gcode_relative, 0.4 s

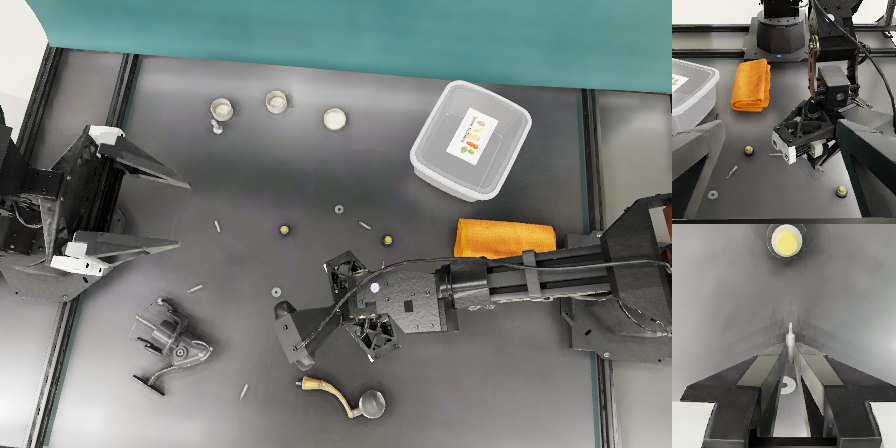R -62 -45 22, 1 -1 -100, 85 53 0, 3. L -3 174 285, 0 -99 -11, -100 0 1, 61. Camera -118 -21 722, 26 4 -96, 10 -99 -1

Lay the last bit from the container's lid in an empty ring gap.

T1 G91 G1 X-3.0 Y2.7 Z-4.1 A0.0 B0.0 C0.0 S0.6
